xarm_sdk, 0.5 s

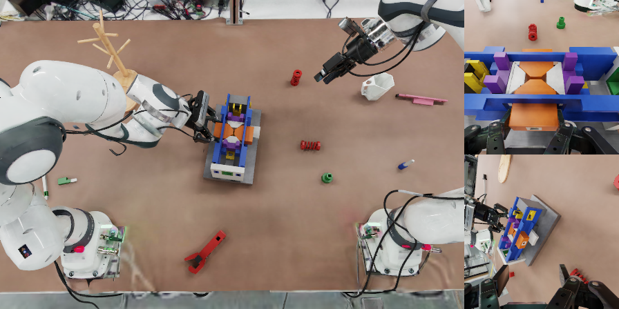R 450 -273 272, -25 64 -72, 36 -63 -69, 70. L 345 74 104, -11 -70 -71, -99 15 1, 61. Camera -86 22 1039, 34 0 -94, -1 -100 0
right.set_servo_cartesian([450.0, -273.4, 272.4, -136.3, -4.3, 26.1])
right.set_gripper_position(701)
left.set_servo_cartesian([344.7, 74.0, 104.1, 179.6, -45.1, -98.1])
left.set_gripper_position(607)

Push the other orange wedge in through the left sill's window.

right.set_gripper_position(704)
left.set_servo_cartesian([345.5, 78.4, 105.0, 179.6, -45.1, -98.1])
left.set_gripper_position(850)
